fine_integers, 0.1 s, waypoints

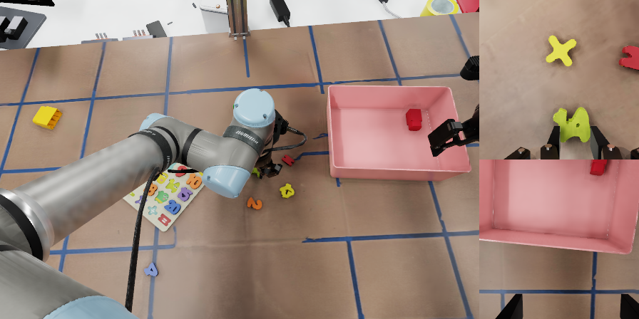R 427 -410 251, 0 0 -100, 0 -100 0, 87. L 499 -29 20, 0 0 -100, -49 -87 0, 31. Camera 186 -21 808, 41 4 -91, -4 -100 -6
42658,-41031,25128,31400,14,-57,8746,49879,-2950,2034,30401,-7913,-62,3090

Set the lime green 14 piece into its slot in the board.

42683,-41016,25118,31440,47,-26,8758,49095,3082,5034,30387,-7939,42,20
